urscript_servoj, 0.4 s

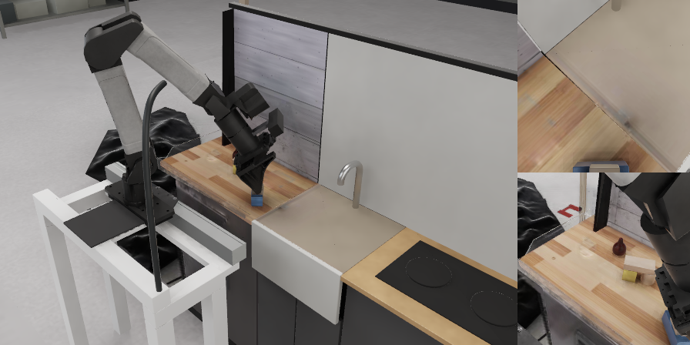R joints -29 78 34 -11 10 14, 239 -152 48, 40 -41 -82, -72 -70 0, 54. Camera -515 -940 714, 60 62 -50, 72 -69 0
servoj([-0.5014, 1.3655, 0.5854, -0.1984, 0.1722, 0.2470])
rq_move(67)

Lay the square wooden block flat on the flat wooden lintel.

servoj([-0.4984, 1.3678, 0.5734, -0.1958, 0.1765, 0.2472])
rq_move(75)
